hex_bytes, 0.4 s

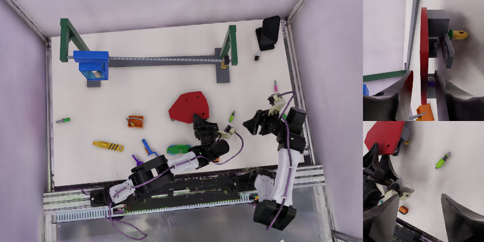R 287 1207 229, -55 62 57, 83 48 28, 61. L 78 1314 265, -4 30 95, 21 94 -28, 28. Camera 1391, 1 98 19, 100 -1 0

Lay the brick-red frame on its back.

8008008008008008004D27F8804808800800800ABE
